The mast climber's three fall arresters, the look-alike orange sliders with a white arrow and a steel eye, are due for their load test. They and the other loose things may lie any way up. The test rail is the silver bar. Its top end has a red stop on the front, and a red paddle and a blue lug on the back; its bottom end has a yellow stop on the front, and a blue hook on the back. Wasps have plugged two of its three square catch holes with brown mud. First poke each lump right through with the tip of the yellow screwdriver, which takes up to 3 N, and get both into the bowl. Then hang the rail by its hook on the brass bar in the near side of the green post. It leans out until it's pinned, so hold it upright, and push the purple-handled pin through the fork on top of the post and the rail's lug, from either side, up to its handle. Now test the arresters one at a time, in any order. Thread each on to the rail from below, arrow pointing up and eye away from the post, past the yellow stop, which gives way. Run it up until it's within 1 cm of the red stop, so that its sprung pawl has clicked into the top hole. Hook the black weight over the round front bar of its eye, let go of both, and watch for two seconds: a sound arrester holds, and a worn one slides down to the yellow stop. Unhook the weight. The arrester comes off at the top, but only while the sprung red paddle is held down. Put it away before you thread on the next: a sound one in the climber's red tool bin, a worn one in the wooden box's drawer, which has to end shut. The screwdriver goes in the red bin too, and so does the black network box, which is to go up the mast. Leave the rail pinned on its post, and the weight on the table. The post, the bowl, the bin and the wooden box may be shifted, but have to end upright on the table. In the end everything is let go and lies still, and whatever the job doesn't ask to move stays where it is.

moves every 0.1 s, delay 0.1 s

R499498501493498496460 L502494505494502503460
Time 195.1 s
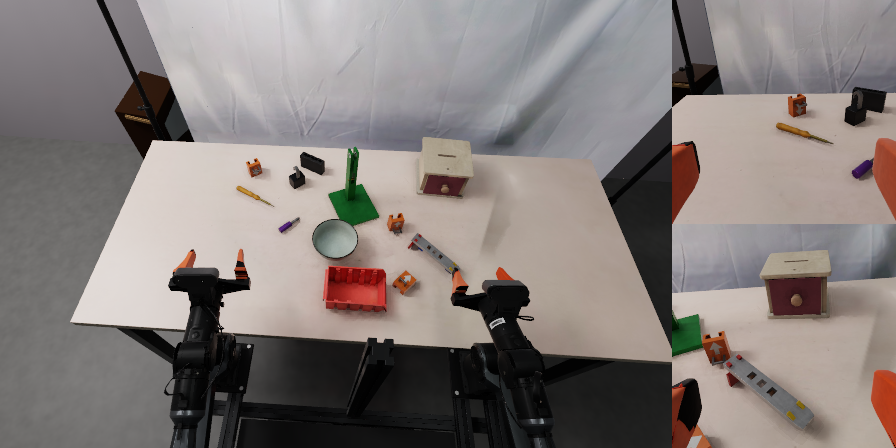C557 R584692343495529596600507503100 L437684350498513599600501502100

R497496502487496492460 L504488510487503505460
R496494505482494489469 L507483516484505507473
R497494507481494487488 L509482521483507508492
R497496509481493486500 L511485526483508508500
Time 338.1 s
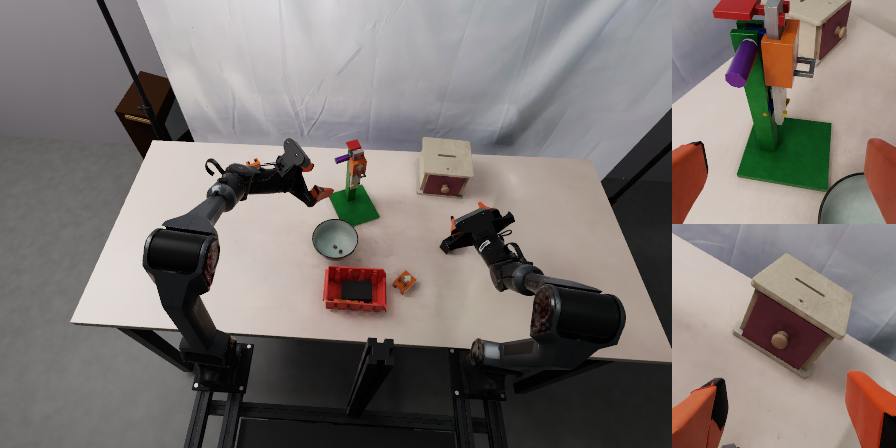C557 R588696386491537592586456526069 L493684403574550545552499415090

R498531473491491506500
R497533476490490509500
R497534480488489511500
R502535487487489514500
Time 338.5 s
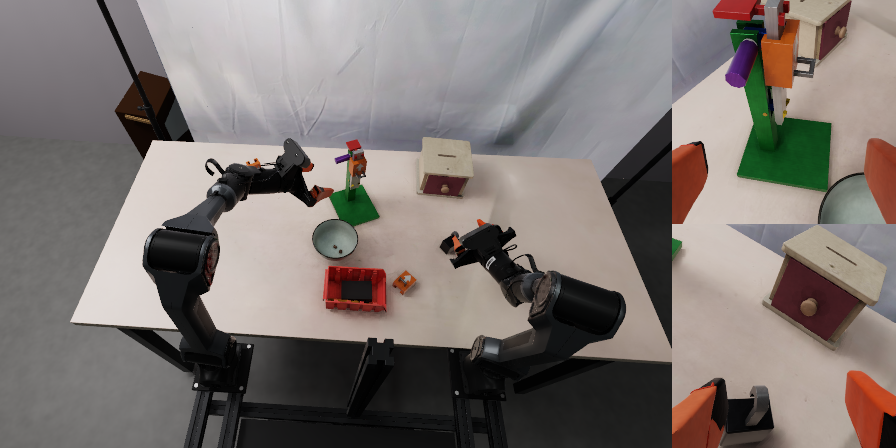C557 R589705378480544588586464537069 L493684403574550545552499415090

R504533493488489514500
R505525498491491512500
R505520497493493511500
R504518495494495510500
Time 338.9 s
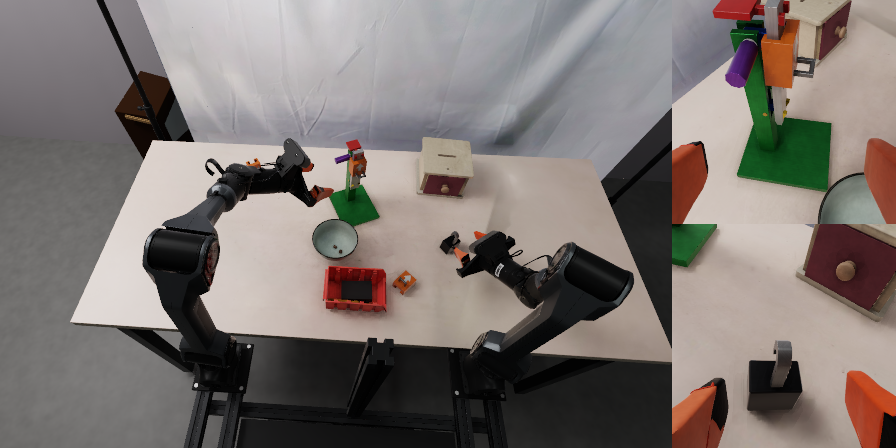C557 R591715376465550579585481549069 L493684403574550545552499415090

R504516495495495510500
R503514495496496508500
R502511496496496507500
R500509497497497506500
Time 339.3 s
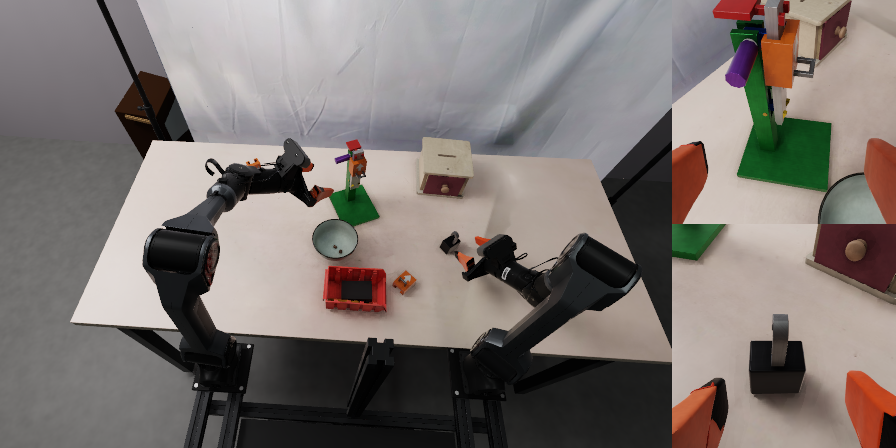C557 R593720375458550576584490553069 L493684403574550545552499415090

R500508496497498506500
R500509495497498506500
R501509495496498506500
R500508496497497505500
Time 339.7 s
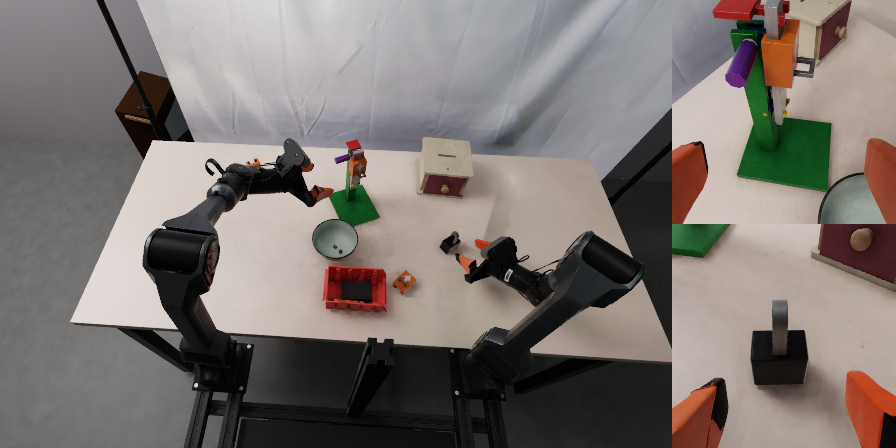C557 R594722374454549574583496555069 L493684403574550545552499415090

R499505497498498504500
R498504498498499503500
R498503498
R498503498
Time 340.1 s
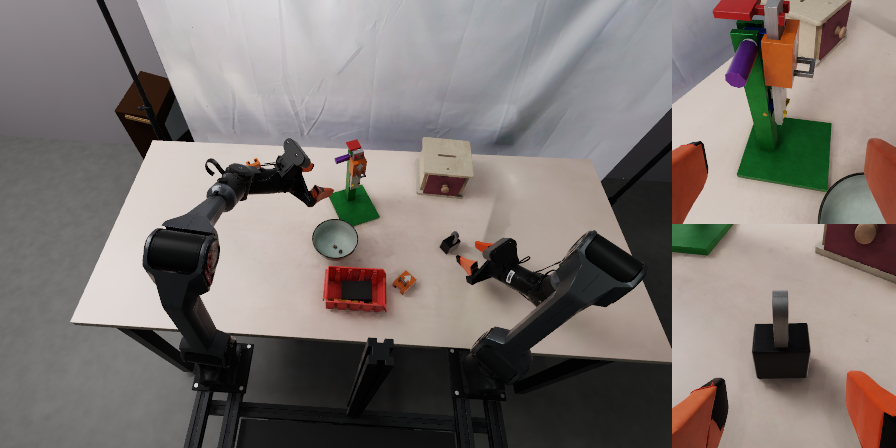C557 R594723373452549572583498556069 L493684403574550545552499415090

R498503499
R498502499
hold
hold
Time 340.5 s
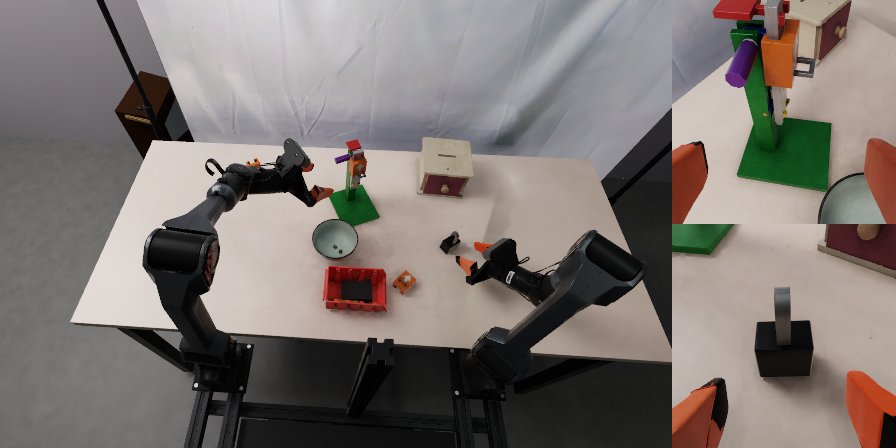C557 R594723373451549572583500556069 L493684403574550545552499415090

hold
R492507510
R487512518
R488511517
R490510517
